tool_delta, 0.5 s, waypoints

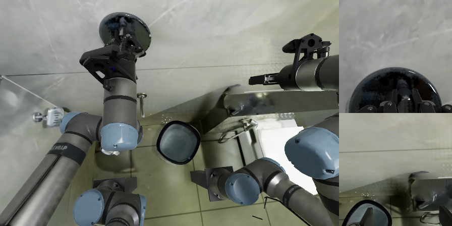R 365 429 294, -3 88 47, 100 -1 8, 88. L -119 311 355, -10 -1 100, 95 -29 9, 24. Camera 1457, 6 94 35, 100 -6 0

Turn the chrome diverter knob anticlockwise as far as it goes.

L500500500500500501512
